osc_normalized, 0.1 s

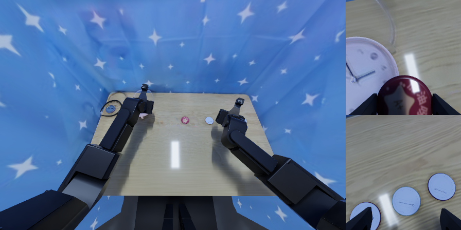R 501 -266 106, 64 -30 -71, -42 -91 0, 62. L 577 162 94, 54 -14 -83, -25 -97 1, 50. Base. Camera 218 27 613, 50 -1 -87, -1 -100 1

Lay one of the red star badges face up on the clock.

[0.000, 0.000, 0.000, 0.000, 0.000, 0.000, -0.25, 0.030, 0.048, 0.011, 0.000, -0.008, 0.020, 0.85, 0.000, 0.000, 0.000]
